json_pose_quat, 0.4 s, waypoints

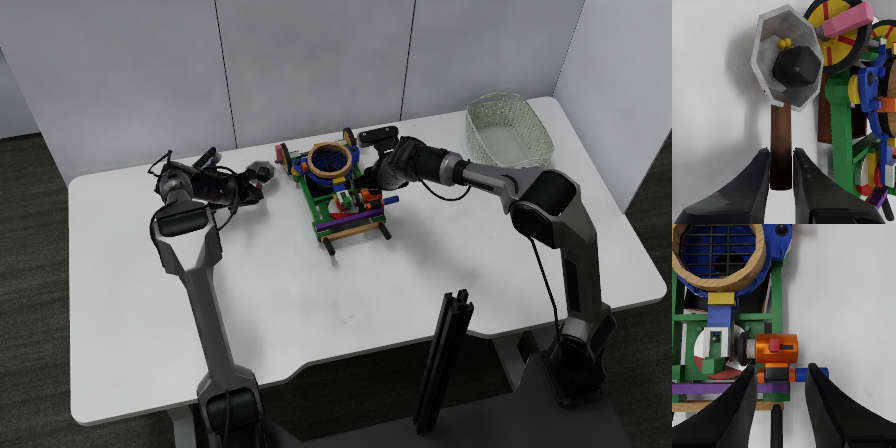R 419 -46 136, 49 6 -87, 12 -99 0, 32. L 500 207 55, 23 -67 -70, -1 -72 69, 14. Camera -433 230 1231, 57 -12 -81, -21 -98 0
{"right": {"position": [0.419, -0.046, 0.136], "rotation": [0.017, -0.965, -0.056, -0.257], "gripper": 0.032}, "left": {"position": [0.500, 0.207, 0.055], "rotation": [0.371, 0.921, 0.038, 0.112], "gripper": 0.014}}

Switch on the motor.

{"right": {"rotation": [0.017, -0.965, -0.055, -0.258], "gripper": 0.033}, "left": {"position": [0.499, 0.208, 0.062], "rotation": [0.369, 0.922, 0.032, 0.114], "gripper": 0.000}}
